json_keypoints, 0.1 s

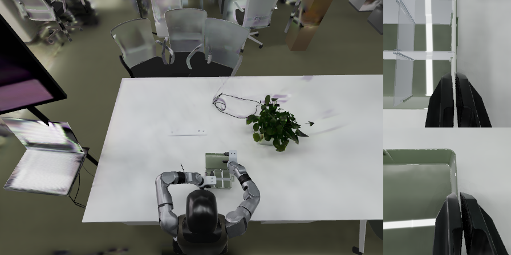R 409 -206 35, 63 -5 -78, -7 -100 1, 3. L 236 -68 53, -3 -56 -83, -100 5 0, 2. Camera -89 29 1192, 55 1 -83, 0 -100 -2
{"right": {"points": [334.4, -199.5, 128.5, 410.1, -194.4, 34.9, 408.6, -217.0, 35.2]}, "left": {"points": [239.6, -0.4, 152.7, 225.3, -67.2, 53.4, 247.1, -68.2, 53.4]}}

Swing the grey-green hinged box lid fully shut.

{"right": {"points": [333.3, -198.5, 129.0, 409.9, -193.9, 36.2, 408.7, -213.8, 36.3]}, "left": {"points": [238.4, -0.1, 152.0, 224.1, -66.6, 52.6, 244.0, -67.6, 52.4]}}
